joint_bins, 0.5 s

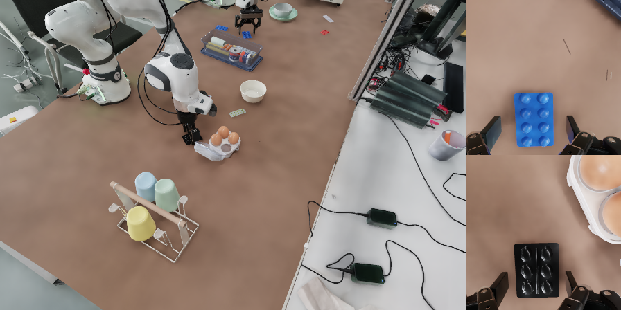R joints -16 15 8 -146 -7 161 -58, 443 -587 12, 0 0 -100, 84 -55 0, 72. L joints -18 14 -22 -151 21 163 -5, 302 235 12, 0 0 -100, -81 -58 0, 80. Camera 884 -1138 848, -24 54 -81, 89 46 4

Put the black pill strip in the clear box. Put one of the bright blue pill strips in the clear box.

128 128 128 128 128 128 128 44 128 128 128 128 128 128 128 65
